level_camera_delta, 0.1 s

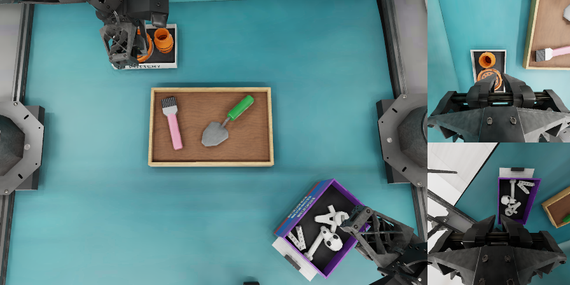R 260 533 -69, 0 100 -1, -73 1 68, 13. L -156 607 336, 27 96 2, 4 1 -100, 14. Camera 673, 0 98 20, 100 0 0

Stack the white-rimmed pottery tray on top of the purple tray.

R500500500500500500499 L498507486500501501501
